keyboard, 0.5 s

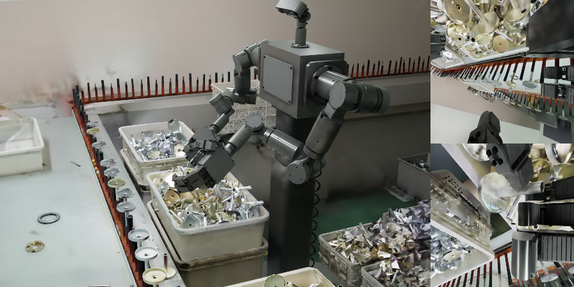R -85 831 2026, -33 91 24, 78 12 61, 0, tips -61 -88 114, -61 -97 121, -31 -92 93, -6 -90 63. L -102 688 1662, -75 6 66, -34 82 -46, 90, tips -59 64 141, -77 162 130, -57 191 129, -11 105 32. Camera 986, 0 34 94, 100 0 0

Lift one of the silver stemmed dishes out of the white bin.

R> a11 r20 w1 middle 0 -3 5 L> z3
